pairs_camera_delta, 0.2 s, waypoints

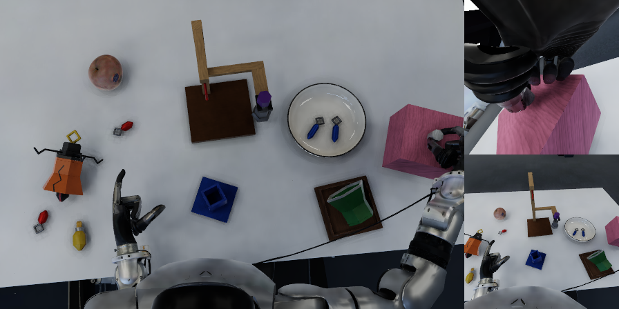R 405 -35 844, -41 -44 80, -85 50 -16, 21, tips -11 -78 136, -11 -112 134, 0 -77 86, 15 -79 83, 27 -83 74. L -171 75 852, 70 -72 1, -69 -67 26, 90, tips -10 46 135, -15 156 122, 6 81 79, 21 83 75, 35 84 71. Camera 956, 0 -26 -97

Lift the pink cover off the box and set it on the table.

R: position x=+3 y=+11 z=+25 rotation rx=-2.0 ry=+2.3 rz=+1.0 grip=-16 thumb thumb_x=+0 thumb_y=+0 thumb_z=+0 index index_x=+0 index_y=+0 index_z=+0
